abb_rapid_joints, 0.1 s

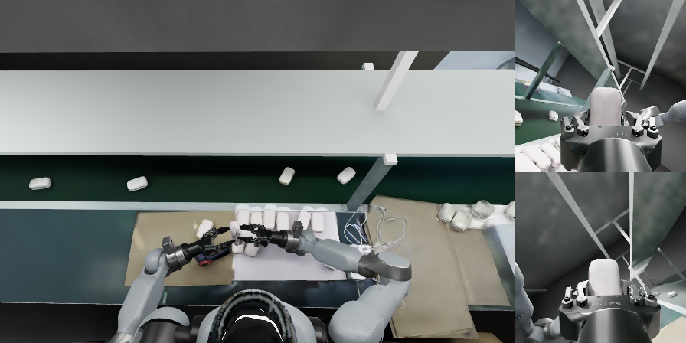R joints -25 51 -61 85 95 24 -62, 337 77 265, 1 90 43, 84 23 -50, 57. L joints 96 -51 -35 -107 -58 12 63, 329 103 266, 34 -93 16, -83 -22 50, 71. Camera 35 -13 1306, 47 2 -88, 1 -100 -2
T_ROB_R: MoveAbsJ [-25.3,51.0,-61.4,85.3,95.1,24.5,-62.2], vmax, fine, tool0;
T_ROB_R: g_MoveTo 56.9;
T_ROB_L: MoveAbsJ [95.6,-51.1,-34.9,-106.6,-58.2,11.9,62.9], vmax, fine, tool0;
T_ROB_L: g_MoveTo 71.3;

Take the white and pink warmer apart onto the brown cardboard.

T_ROB_R: MoveAbsJ [-25.3,51.0,-61.3,85.3,95.1,24.5,-62.3], vmax, fine, tool0;
T_ROB_R: g_MoveTo 16.2;
T_ROB_L: MoveAbsJ [95.4,-51.2,-34.7,-106.6,-58.1,11.9,62.7], vmax, fine, tool0;
T_ROB_L: g_MoveTo 29.8;
